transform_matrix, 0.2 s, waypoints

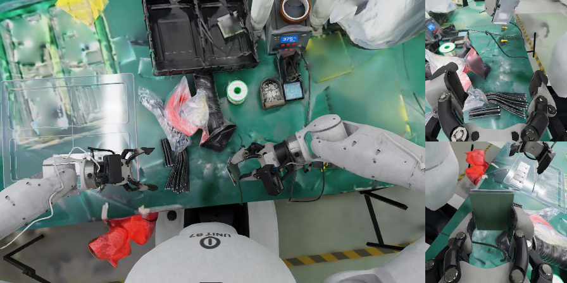R 233 -65 216, -33 89 -30, 88 41 25, 50. L 236 159 208, 8 -98 -16, -100 -8 -1, 93. Camera 287 -13 977, 3 2 -100, -1 -100 -2
right matrix: -0.350 0.876 -0.332 0.233 0.178 0.410 0.895 -0.065 0.920 0.255 -0.299 0.216; gripper: 0.050
left matrix: 0.006 -0.997 0.083 0.236 -0.157 -0.082 -0.984 0.159 0.988 -0.007 -0.157 0.208; gripper: 0.093

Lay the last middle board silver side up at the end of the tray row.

right matrix: -0.229 0.941 -0.249 0.237 0.175 0.292 0.940 -0.056 0.958 0.172 -0.231 0.228; gripper: 0.010
left matrix: 0.002 -0.996 0.084 0.234 -0.037 -0.084 -0.996 0.125 0.999 -0.001 -0.037 0.218; gripper: 0.094
